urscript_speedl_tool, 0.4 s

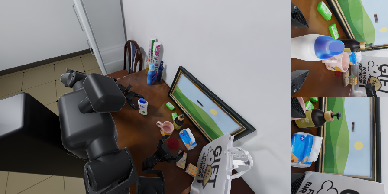R 213 760 205, 78 28 55, 57 1 -82, 108. L -22 822 527, 81 41 -43, -47 0 -88, 88. Camera 949, 0 80 60, 100 0 0

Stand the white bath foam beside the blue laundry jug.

speedl(in_tool([0.000, 0.000, 0.000, 0.00, 0.00, 0.00]), a=5) # right
rq_move(1) # right
speedl(in_tool([0.000, 0.001, 0.024, 0.00, -0.01, 0.02]), a=5) # left
rq_move(172) # left
